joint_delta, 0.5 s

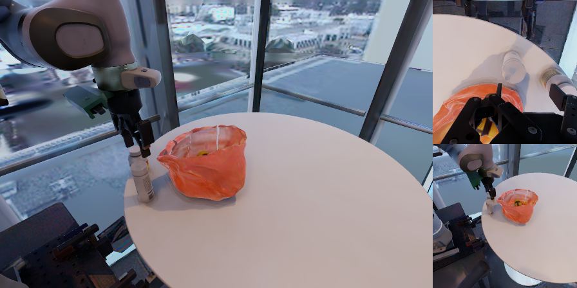R joints -4 -19 15 -158 4 139 8, 373 62 148, 1 -1 -100, -1 100 -1, 75. Camera 163 -406 454, 63 57 -53, 67 -74 -2

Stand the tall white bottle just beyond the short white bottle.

R498472474478511486462501
